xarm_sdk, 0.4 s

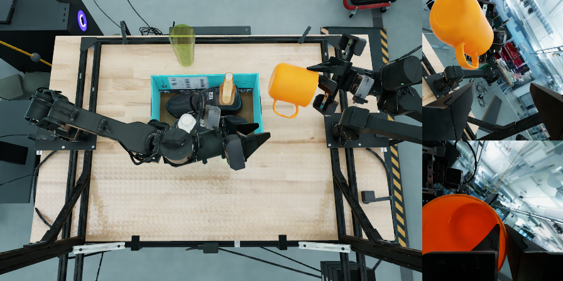R 43 -223 407, 4 95 30, 74 -23 63, 5. L -94 -105 399, 26 -96 -3, -53 -18 83, 62. Camera -244 -4 981, 22 0 -98, -1 -100 0
right.set_servo_cartesian([42.8, -223.4, 407.3, 64.3, -45.5, -163.3])
right.set_gripper_position(48)
left.set_servo_cartesian([-94.2, -105.4, 398.7, 92.4, -34.2, 14.0])
left.set_gripper_position(665)

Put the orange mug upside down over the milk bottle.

right.set_servo_cartesian([25.8, -220.5, 425.0, 61.2, -39.7, -157.8])
right.set_gripper_position(0)
left.set_servo_cartesian([-94.2, -105.5, 398.6, 92.3, -34.2, 14.1])
left.set_gripper_position(675)
